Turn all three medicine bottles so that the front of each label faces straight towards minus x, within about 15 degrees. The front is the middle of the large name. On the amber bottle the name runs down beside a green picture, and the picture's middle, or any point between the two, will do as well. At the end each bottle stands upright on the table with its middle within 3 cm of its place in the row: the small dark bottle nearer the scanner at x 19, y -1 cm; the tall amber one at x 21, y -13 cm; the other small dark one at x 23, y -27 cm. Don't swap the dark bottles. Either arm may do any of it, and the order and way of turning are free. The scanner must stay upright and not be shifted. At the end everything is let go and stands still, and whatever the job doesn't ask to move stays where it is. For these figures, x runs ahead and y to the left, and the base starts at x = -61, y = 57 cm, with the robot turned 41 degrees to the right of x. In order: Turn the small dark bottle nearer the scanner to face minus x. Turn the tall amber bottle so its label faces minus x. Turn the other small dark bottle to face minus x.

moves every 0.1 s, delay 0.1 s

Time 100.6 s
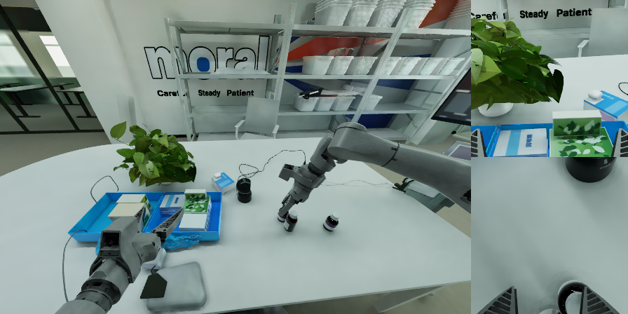C534 R552638351476597505546507589060e618556287 L439607329498533594600502502119e440560163 E500533

R530476519494501474500e463408560
R530476520498502480500e472431540
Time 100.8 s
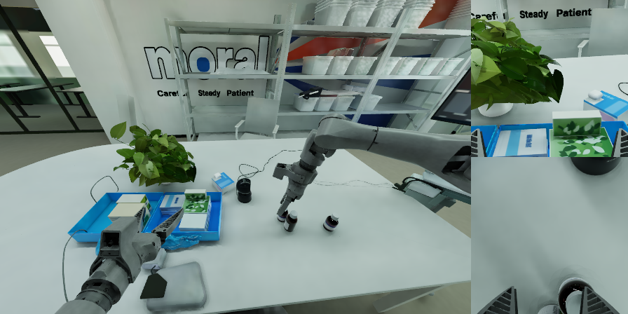C534 R553638351485599499545507589060e614545297 L439607329498533594600502502119e440560163 E500533

R521475523503502488500e484458520
R505481519504500497500
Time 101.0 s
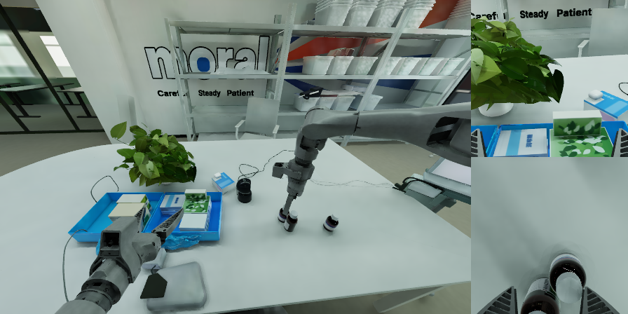C534 R559634355499600499547502588060e609533304 L439607329498533594600502502119e440560163 E500533

R501495504
R501498503
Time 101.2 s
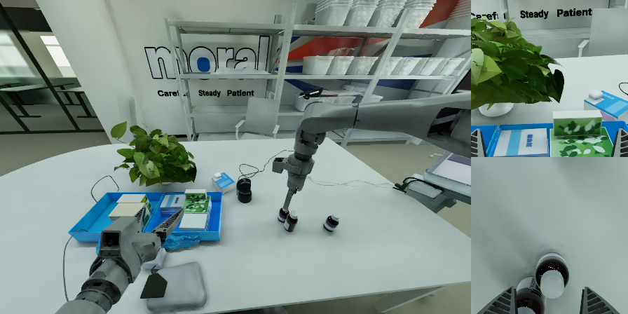C534 R559633356499600499547502588060e608531304 L439607329498533594600502502119e440560163 E500533

R500498503
R500498502
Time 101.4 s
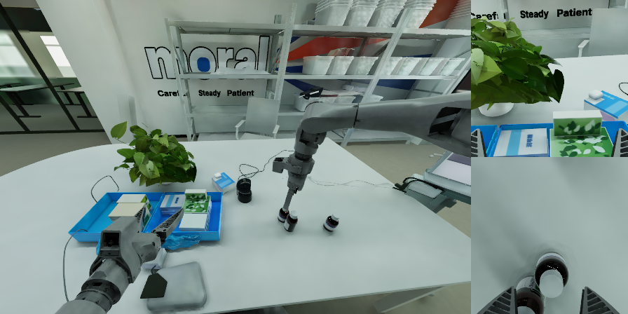C534 R559633356499600499547501588060e608531304 L439607329498533594600502502119e440560163 E500533

hold
hold
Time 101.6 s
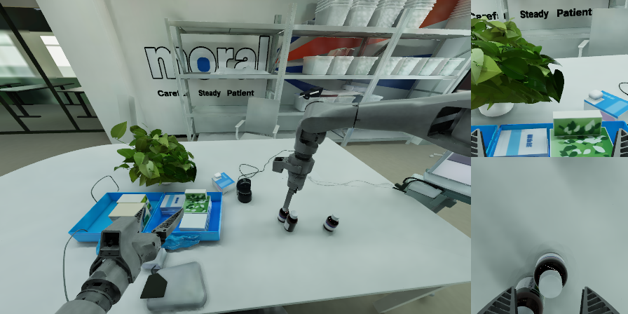C534 R559633356499600499547501588060e608531304 L439607329498533594600502502119e440560163 E500533

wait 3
R500510500
R501519500
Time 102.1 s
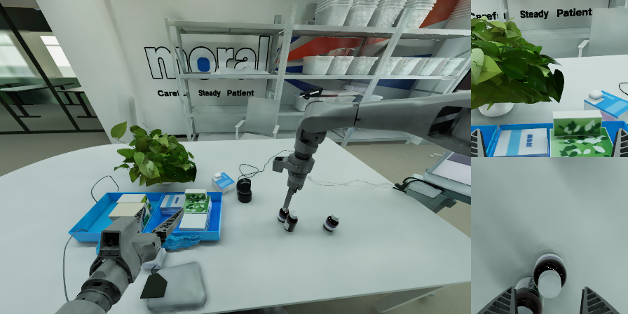C534 R559633356499600499547501588060e608531304 L439607329498533594600502502119e440560163 E500533

R501526499
R501527499e497504502
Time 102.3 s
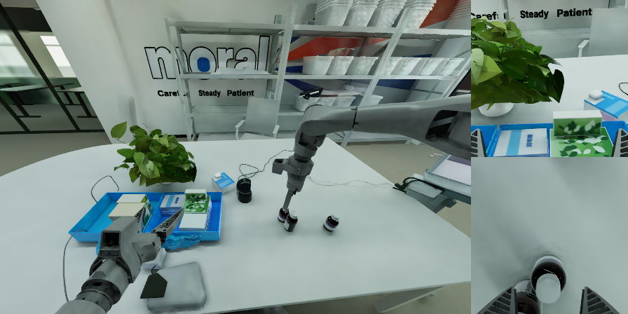C534 R559637357499600500547501588060e608533304 L439607329498533594600502502119e440560163 E500533

R501522498e497497503
R498510504
